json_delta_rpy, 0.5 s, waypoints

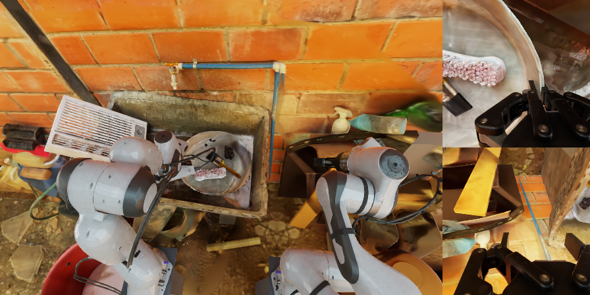R 349 -363 406, 48 0 -87, 1 100 1, 89. L 417 234 75, 4 -8 -100, -35 93 -9, 12. Camera -109 21 1187, 53 2 -85, 7 -100 2

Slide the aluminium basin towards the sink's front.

{"left": {"position": {"x": -4.4, "y": -2.2, "z": -2.1}, "rotation": {"roll": 0.1, "pitch": 0.4, "yaw": -0.8}, "grip": 0.00}}
